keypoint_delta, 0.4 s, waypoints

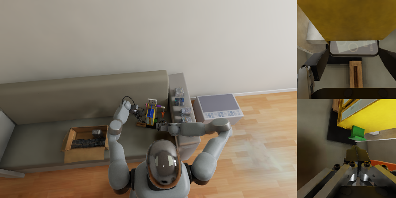R 65 1361 626, -36 76 54, 4 -57 82, 0. L -58 1400 690, 63 77 -11, -18 1 -98, 83. Camera 1534, -2 83 56, 100 3 0

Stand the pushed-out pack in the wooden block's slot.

R502501500497498500497498500 L492501501508499540492500459
